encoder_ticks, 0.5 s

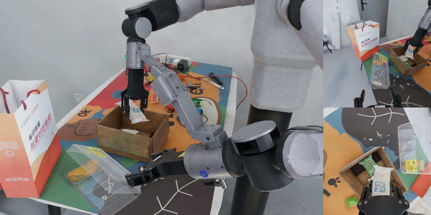R joints 78 3 -92 -69 3 10 68, 404 147 136, -2 29 -96, 59 77 22, 45. L joints 44 18 -59 -119 -14 25 -68, 268 432 193, 77 -30 -56, -39 -92 -4, 70. Camera 117 814 570, 25 -83 -50, -96 -28 0
2930,2085,1000,1260,2079,2163,2821,45,2545,2250,1379,692,1891,2328,1269,70

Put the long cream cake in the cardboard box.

2924,2073,940,1287,2107,2144,2766,38,2545,2250,1379,692,1891,2328,1269,70
